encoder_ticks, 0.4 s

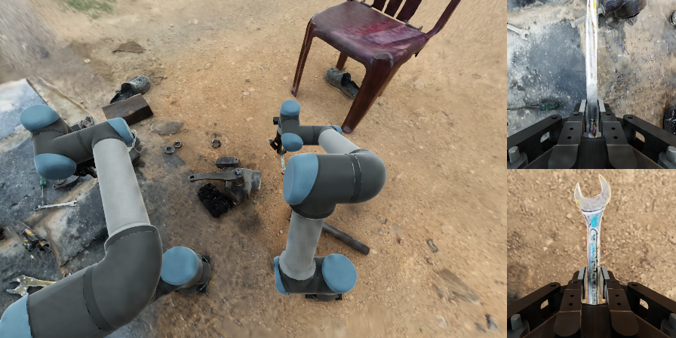R joints -177 -68 106 -127 -90 -4, 560 -97 86, -1 0 -100, 11 -99 0, 17. L joints -149 -102 108 -97 -90 -8, 278 582 302, 0 1 -100, 63 -78 0, 12. Camera -122 32 1072, 50 0 -87, 4 -100 2
35,1272,3250,600,1024,2008,17,349,890,3281,944,1025,1957,12

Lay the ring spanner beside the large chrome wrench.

23,1321,3292,508,1023,1996,0,184,862,3297,959,1026,1848,0
